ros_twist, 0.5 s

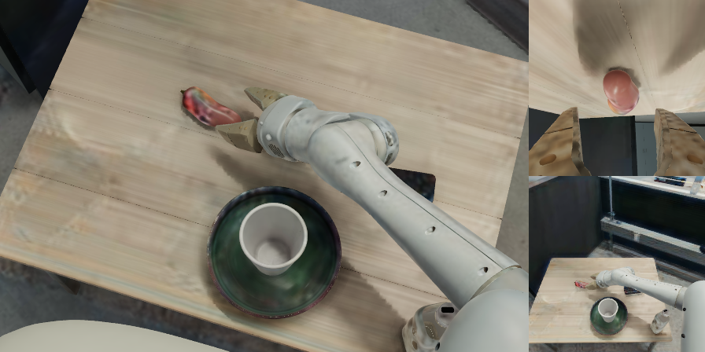R 666 137 58, 27 72 -64, -93 36 0, 71. Camera 128 -57 1289, 34 9 -94, 26 -96 0

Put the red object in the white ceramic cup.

twist: {linear: {x: 0.008, y: 0.022, z: -0.072}, angular: {x: 0.00, y: 0.00, z: 0.01}}
gripper: {position: 0.029}
